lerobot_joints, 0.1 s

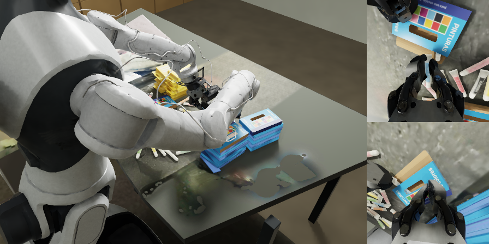R joints -31 -87 53 -39 -50 -8 68, 565 -64 28, 18 34 -92, 45 -86 -23, 0. L joints 16 -78 3 -46 60 -44 -13, 533 30 33, 14 -45 -88, -97 11 -21, 5. Camera -187 -634 844, 50 55 -67, 74 -67 0
{"right_j1.pos": -31.0, "right_j2.pos": -86.7, "right_j3.pos": 53.3, "right_j4.pos": -39.5, "right_j5.pos": -49.7, "right_j6.pos": -8.1, "right_j7.pos": 67.7, "right_grip.pos": 0, "left_j1.pos": 15.7, "left_j2.pos": -77.7, "left_j3.pos": 3.1, "left_j4.pos": -46.1, "left_j5.pos": 59.6, "left_j6.pos": -44.1, "left_j7.pos": -13.3, "left_grip.pos": 4}

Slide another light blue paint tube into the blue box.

{"right_j1.pos": -31.0, "right_j2.pos": -86.7, "right_j3.pos": 53.3, "right_j4.pos": -39.3, "right_j5.pos": -49.7, "right_j6.pos": -8.2, "right_j7.pos": 67.7, "right_grip.pos": 0, "left_j1.pos": 15.0, "left_j2.pos": -79.4, "left_j3.pos": 4.5, "left_j4.pos": -43.6, "left_j5.pos": 62.8, "left_j6.pos": -44.9, "left_j7.pos": -9.3, "left_grip.pos": 2}
